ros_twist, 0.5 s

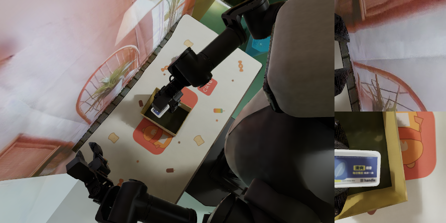R 352 2 79, 17 28 -94, 98 -12 14, 58. L 474 344 234, 78 -20 -59, -25 -97 -1, 41. Camera 187 202 1031, 13 -19 -97, -82 -57 0

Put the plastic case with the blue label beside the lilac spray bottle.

right_twist: {linear: {x: -0.004, y: -0.032, z: 0.112}, angular: {x: 0.00, y: -0.02, z: -0.11}}
right_gripper: {position: 0.044}
left_twist: {linear: {x: -0.064, y: -0.080, z: -0.023}, angular: {x: 0.00, y: -0.01, z: 0.12}}
left_gripper: {position: 0.038}
